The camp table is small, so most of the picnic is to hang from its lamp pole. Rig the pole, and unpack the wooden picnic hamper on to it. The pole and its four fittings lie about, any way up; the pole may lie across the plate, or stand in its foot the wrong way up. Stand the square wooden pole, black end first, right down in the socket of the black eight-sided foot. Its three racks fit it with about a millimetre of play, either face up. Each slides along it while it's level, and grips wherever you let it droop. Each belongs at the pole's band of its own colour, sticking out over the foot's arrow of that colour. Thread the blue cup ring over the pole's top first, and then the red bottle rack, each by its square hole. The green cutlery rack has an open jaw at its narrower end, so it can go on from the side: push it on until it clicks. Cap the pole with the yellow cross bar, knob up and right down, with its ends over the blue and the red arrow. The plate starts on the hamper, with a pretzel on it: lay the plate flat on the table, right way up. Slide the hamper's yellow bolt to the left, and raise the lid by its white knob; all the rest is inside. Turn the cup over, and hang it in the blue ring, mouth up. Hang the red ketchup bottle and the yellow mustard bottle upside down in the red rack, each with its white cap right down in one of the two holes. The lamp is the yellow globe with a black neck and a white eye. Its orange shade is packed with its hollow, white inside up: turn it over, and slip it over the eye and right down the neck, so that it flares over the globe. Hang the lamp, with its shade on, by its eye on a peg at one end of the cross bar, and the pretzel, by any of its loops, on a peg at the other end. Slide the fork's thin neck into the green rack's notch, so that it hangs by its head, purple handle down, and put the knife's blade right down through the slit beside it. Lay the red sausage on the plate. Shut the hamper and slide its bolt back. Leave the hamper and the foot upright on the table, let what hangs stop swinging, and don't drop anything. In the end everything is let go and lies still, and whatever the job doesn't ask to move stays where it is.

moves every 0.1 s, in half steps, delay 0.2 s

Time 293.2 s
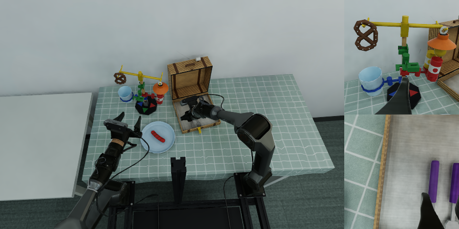C560 R520732381488590541594498533028 L452679354525515596597505474069

R525488518504508504500
R521488517504508504500
R521488515504506502500
R519490515504506502500
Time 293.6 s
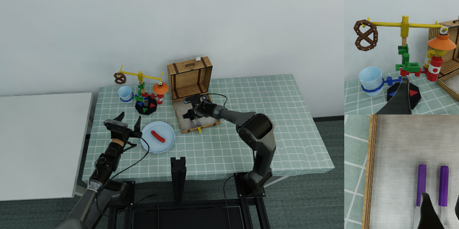C560 R524732384489589543596498529028 L452679354525515596597505474069

R519490513504506502500
R517488511504506502500
R511488509
R508488507
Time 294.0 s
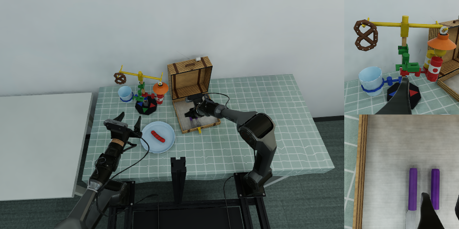C560 R526732385489589544596499526028 L452679354525515596597505474069

R506490504
R506490504
R506490504
R504490504
R502494502
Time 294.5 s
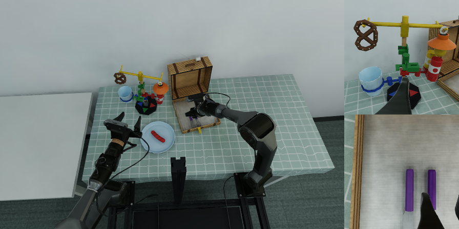C560 R526731386489589545597499525028 L452679354525515596597505474069

hold
hold
hold
hold
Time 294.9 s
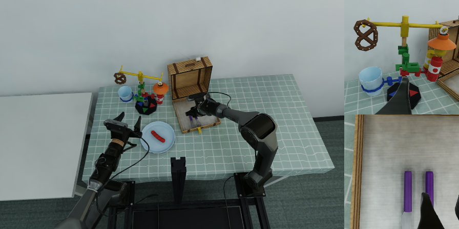C560 R527730386489588545597499525028 L452679354525515596597505474069

R497520510
R495536518
R495536518
R495538520
R493534520
R493532520
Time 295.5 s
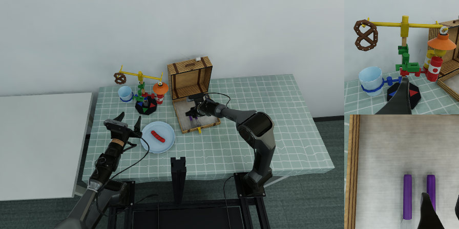C560 R526734388489588546597499525028 L452679354525515596597505474069

R493528516
R495524514
R495522514
R495522512
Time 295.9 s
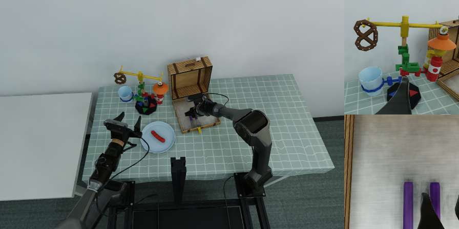C560 R526738390489588546597499525028 L452679354525515596597505474069

R495524512
R493524512
R495518510
R495514508
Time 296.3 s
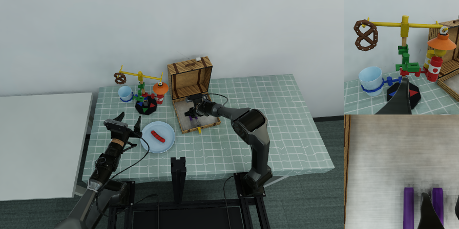C560 R526741391489588546597499525028 L452679354525515596597505474069

R498510506
R498508504
R498508504
R498508504
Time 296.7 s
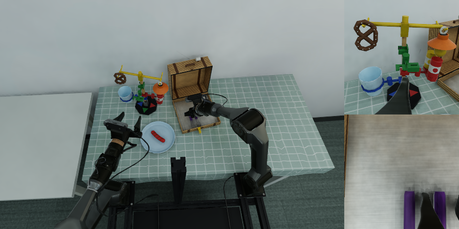C560 R525741392489588546597499525028 L452679354525515596597505474069

R498506502
R498504502
hold
hold
hold
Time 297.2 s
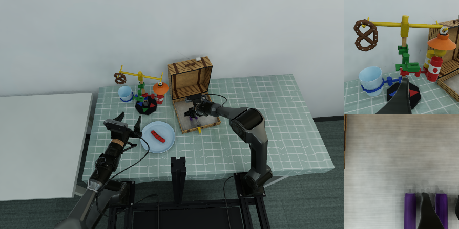C560 R525742392489588546597499525028 L452679354525515596597505474069

hold
R500500498500502500472
R500500498500502500472
R500500498500500500486
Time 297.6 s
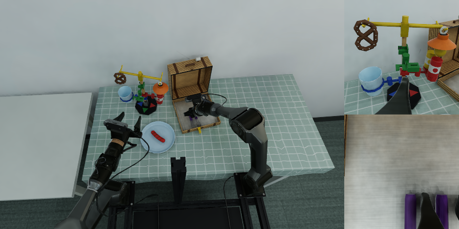C560 R525742393489588546597499525014 L452679354525515596597505474069

R500502498500500500490
R500502498498500500490
R500502498498500500490
hold
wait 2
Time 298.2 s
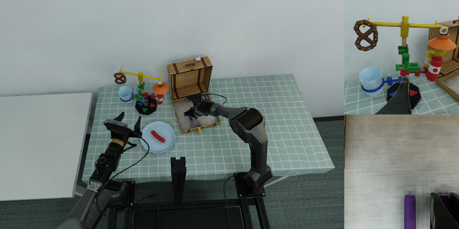C560 R525742393489588546597499524010 L452679354525515596597505474069

hold
R500474498 L476500504500490500500
R500446498 L451500509500480500500
R498436496502496498491 L427500511500470500500
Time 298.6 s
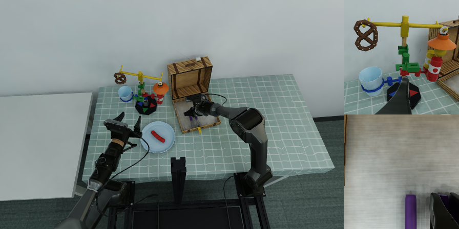C560 R525742392489589545597500524010 L452679354524515596597505475069

R492430497504490496491 L413502512500464500500
R490444495504490494491 L421502509500468500500
R488460493505486492491 L420502503500468500500
R483470491505482490491 L416502498500466500500
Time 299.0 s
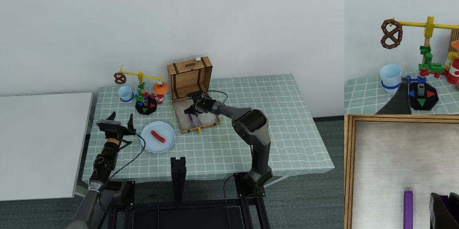C560 R525734393490589545596497527010 L439679355507514599600505492069

R483476491505480488491 L420502497500468500500
R479476491507476484491 L420502493500468500500
R477478488507472482491 L415502488500466500500
R479480489507472482491 L423504487500468500500
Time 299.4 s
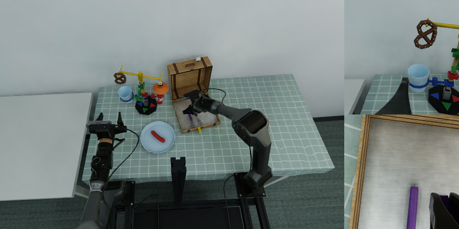C560 R522732391490589544593492535010 L426678355489513599599505510069

R475482488507466478491 L425504483500468500500
R473482486510462475491 L425504479498468500500
R469482484512458471490 L447506484498478500500
R469486484510458469490 L472506492498488498500
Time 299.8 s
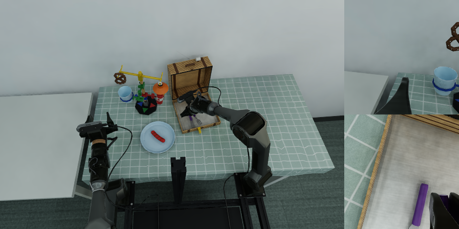C560 R518730389491589546584482551010 L414678352471512595596505528069

R471486484510458469490 L490506497
R473486484512458469490 L494508498
R473486486512458469490 L496508500
R473488486512458469490 L496506500
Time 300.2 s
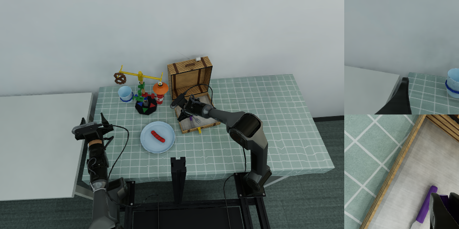C560 R512728386494587548566468567010 L411678351467512594594504533069

R473488488512458467490 L498506500
R473486488514458467490 L498506500
R471486488514460467490 L498506500
R471484488516460469490 L498506500
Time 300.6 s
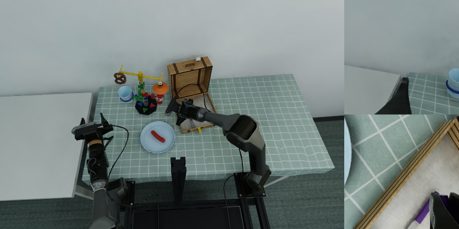C560 R507727383495585552543455578010 L411678351467512593594504533069

R471484490516460469490 L500506500
R471484490516460467490 L500506500
R466484492516460467490 L500504500
R466484492516460467490
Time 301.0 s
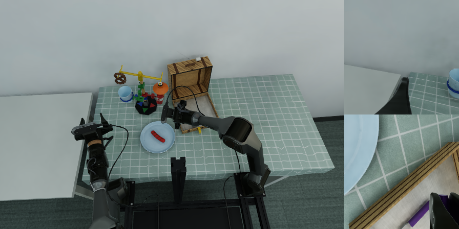C560 R501726381496582557516445582010 L410678351466512593594504533069

R464482492516460469490
R462482491518460469490
R459480491518462469490
R459480491518462467490
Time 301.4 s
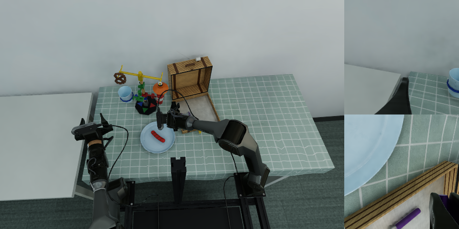C560 R495724379496579562488438578010 L410678351466513593594504533069

R457478491518462467490
R457478491520462467490
R456478493520462467490
R456478493520462467490
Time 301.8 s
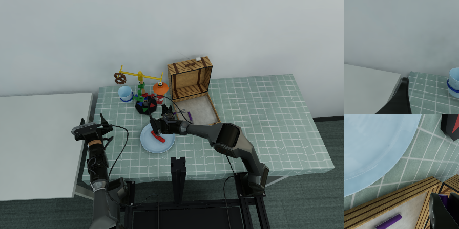C560 R487723377494574567461437567010 L410678351466513593594504533069

R456476495520464467490
R456476495522464467490
R458474497524466468490
R458476497524466466490
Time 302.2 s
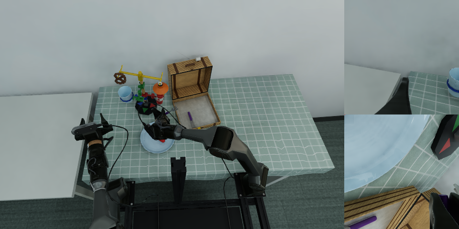C560 R479721376491569572438440551010 L410678351466513593594504533069

R458474499524466466490
R458474501524466466490
R460474501526468466490
R460474503526468466490
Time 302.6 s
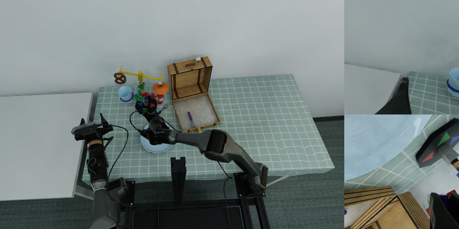C560 R472719375488563577420448530011 L410678351466513593594504533069

R458474503528468468490
R458472505528468468490
R455472507530470468490
R451472509530468468490
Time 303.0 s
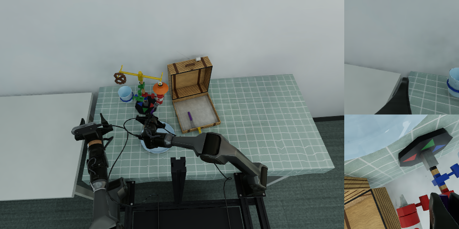C560 R465717376484556581408462508011 L410678351466513593594504533069

R449472511530468468490
R447472510530468470490
R445472512530468472490
R445472510528470476490
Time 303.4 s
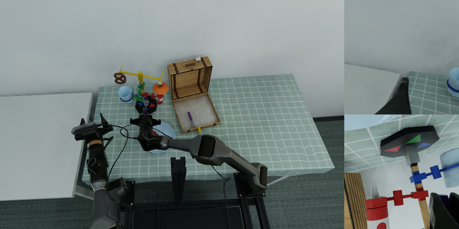C560 R457715378479548585403479488010 L410678351466513593594504533069

R459476507521478483490
R468478506517482487490
R471480508517484489490
R478480506513488491490
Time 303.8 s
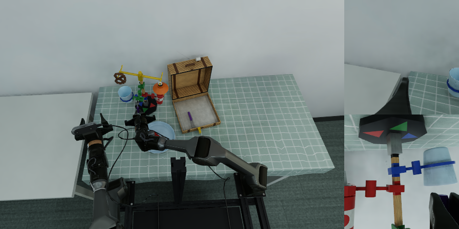C560 R450714379472541587404492473010 L410678351466513593594504533069

R487482509510492495490
R495482514506494498490
R499482518506496500490
R501484522506498500490
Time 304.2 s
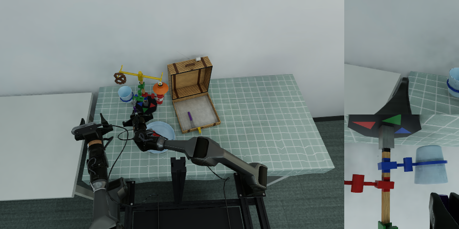C560 R447713379469539587405497468011 L410678351466513593594504533069

R502484524
R501484522
R501484516
R499484510
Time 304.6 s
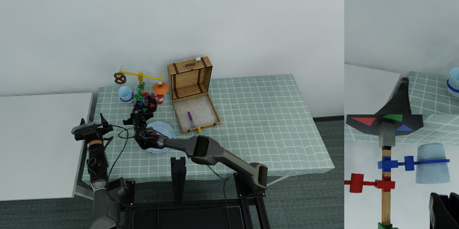C560 R448713382469539587406497467011 L410678351466513593594504533069

R500484506
R498484504
R498484504
R498484504
R500486504
R500490504
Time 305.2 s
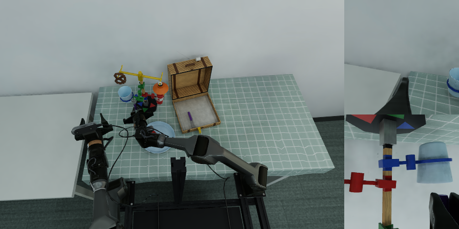C560 R448713383469538587406497467011 L410678351466513593594504533069

R500492502
R500494500
R500494500
R500496500
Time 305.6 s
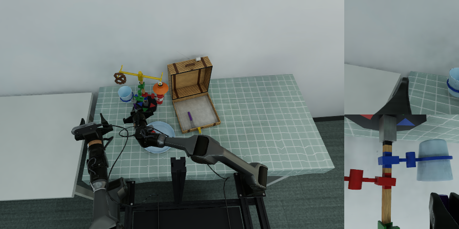C560 R448712384468537587406498467011 L410678351466513593594504533069

R500496500
R500496500
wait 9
R502500506498498498490
R503500512496498496490
R505500516
R507502519
R505504516
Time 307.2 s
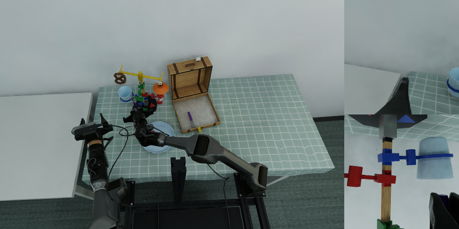C560 R448711385468538587406499466011 L410678351466513593594504533069

R503504514
R503506514
R503510514
R501518510
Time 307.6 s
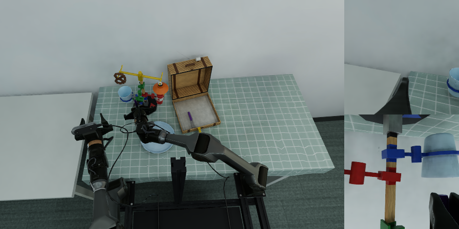C560 R449710388468538587406499466011 L410678351466513593594504533069

R500526506
R498530502
R500528500
R500528500
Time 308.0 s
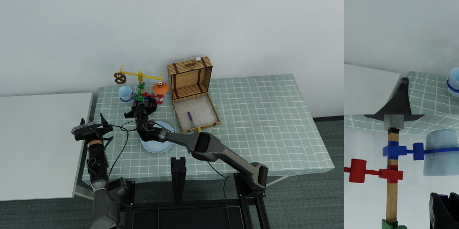C560 R449709389468538587406498466011 L410678351466513593594504533069

R500526500
R500524500
R500524500
R500520500
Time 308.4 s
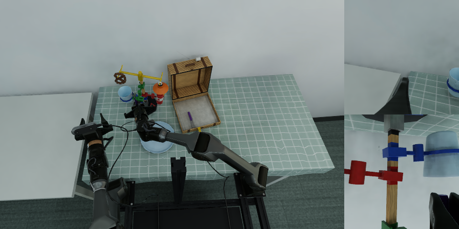C560 R449710389468538587406499466011 L410678351466513593594504533069

R500514500
R500508500
hold
hold
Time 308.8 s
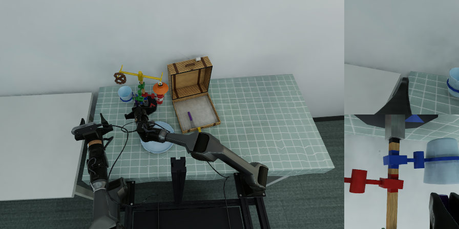C560 R449713389468539586406499466011 L410678351466513593594504533069

hold
R500500500500500500515
R500500500500500500515
R500500500500500500511
hold
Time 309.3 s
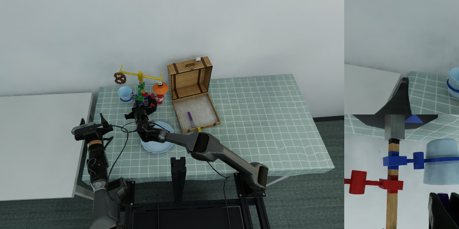C560 R449713389468539586406499466023 L410678351466513593594504533069

hold
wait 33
R508490476
R515482455
R524476445498502504500
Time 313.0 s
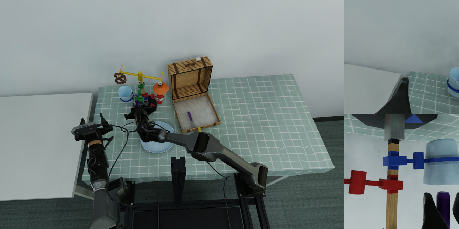C560 R449713389468540586406499466024 L410678351466513593594504533069

R526464444497506510500
R533472460493512516500
R540482479489518517500
R547494489484524523500
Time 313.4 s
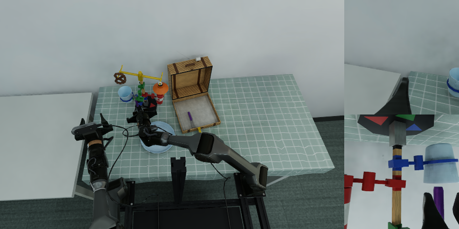C560 R453711381469542585405495468024 L410678351466513593594504533069

R556502496478528527500
R562506498476532530500
R564506500476534532500
R564506500476536532500
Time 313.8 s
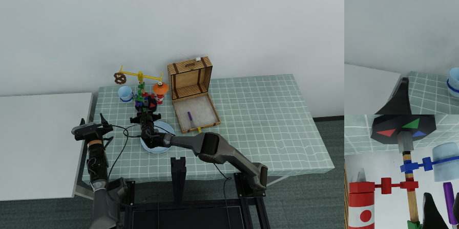C560 R460712380474547584404480482024 L410678351466513593594504533069

R562508498478536531500
R560508496478538531500
R558508496478538531500
R556508496478538531500
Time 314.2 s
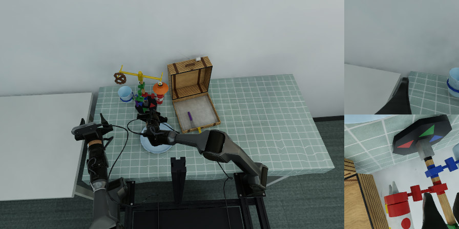C560 R469715380481554582407462503024 L410678351466513593594504533069

R557508494478538533500
R555508494480538531500
R553508494480538531500
R551508493480538531500
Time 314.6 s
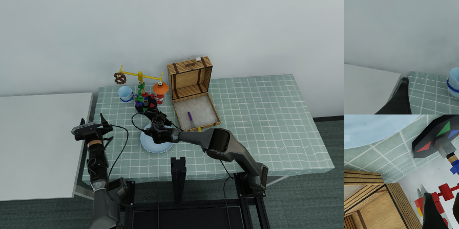C560 R477717379488561578418449527024 L410678351466513593594504533069

R551506493480538531500
R551506493480538531500
R549506493482538533500
R545506493482538533500
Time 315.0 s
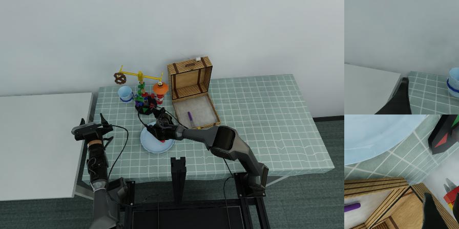C560 R485719379493568573435441548024 L410678351466513593594504533069

R541504493482538533500
R539504493484538533500
R537504492484538533500
R535504492484538533500
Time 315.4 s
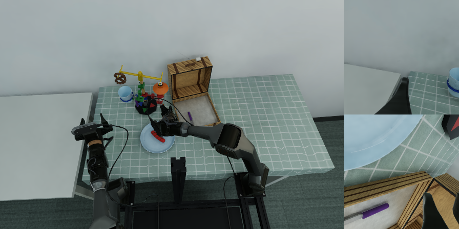C560 R492721378497573568457438566024 L410678351466513593594504533070

R533504492484538533500
R532504494484538533500
R532504494486538533500
R530502494486538533500
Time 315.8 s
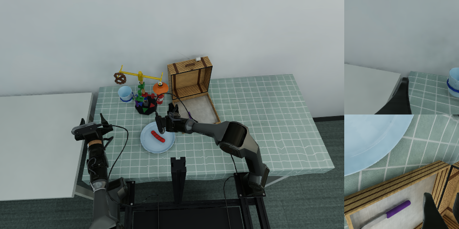C560 R498722377499578562483439577024 L410678351466513593594504533070

R528502494486538533500
R526502494486540531500
R524504496486540531500
R524504496486540531500
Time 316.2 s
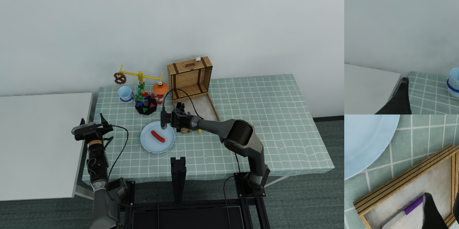C560 R504724377499583556511444582024 L410678351466513593594504533070

R522504496486540531500
R522504496486540531500
R522504497488540531500
R520504497488540529500
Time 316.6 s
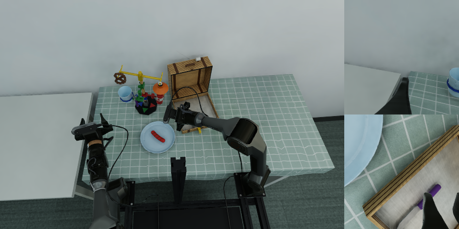C560 R508725377499587550538454580024 L410678351466513593594504533070

R520504499488542529500
R520502499488542529500
R520502499488542529500
R520502499488542527500
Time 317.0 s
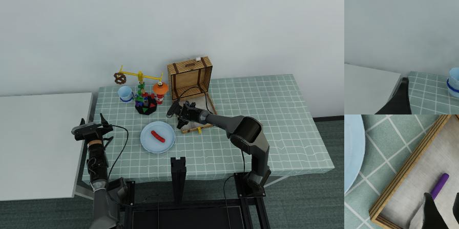C560 R512727377497589545561466571024 L410678351466513593594504533070

R520504499488542527500
R522504499488544527500
R520504499490542527500
R512500499493530520500
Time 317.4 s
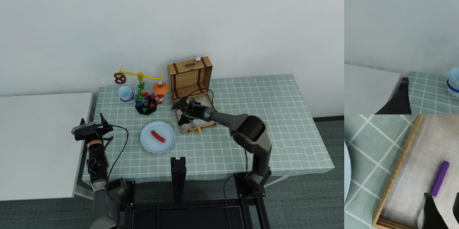C560 R516728377496592540581480556024 L410678351466513593594504533070

R510498499495524516500
R510498501495524516500
R512498501495528518500
R508498501497520514500
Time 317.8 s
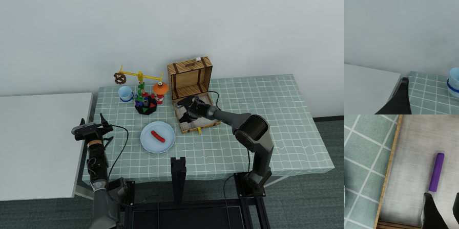C560 R519729378495593537590489542024 L410678351466513593594504533070

R508498499497520514500
R510498499495522514500
R508496499495518512500
R502496498497510508500
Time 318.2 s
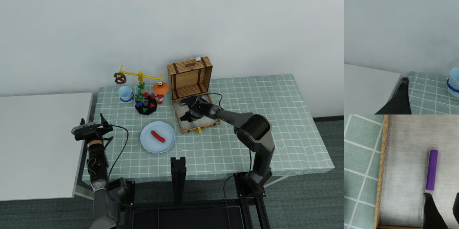C560 R521730378493593535595495530024 L410678351466513593594504533070

R500494498500504506500
R498494498
R498494498
R498494498
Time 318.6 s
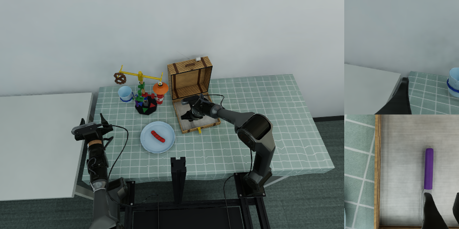C560 R521730378493594534597498526024 L410678351466513593594504533070

R498496498
hold
hold
hold
